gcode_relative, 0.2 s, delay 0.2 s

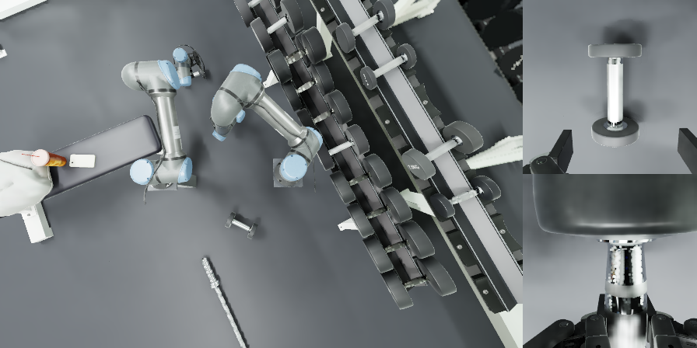R 415 30 225, 0 1 -100, -93 -37 0, 30. L 781 284 258, 32 13 -94, -87 -35 -34, 87. Camera -127 -185 1708, 10 -1 -99, -3 -100 1

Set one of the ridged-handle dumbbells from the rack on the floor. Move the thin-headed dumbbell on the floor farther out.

T1 G91 G1 X10.9 Y15.2 Z-39.4 A0.0 B0.0 C0.0 S0.0
T2 G91 G1 X0.0 Y0.0 Z0.0 A0.0 B0.0 C0.0 S87.6
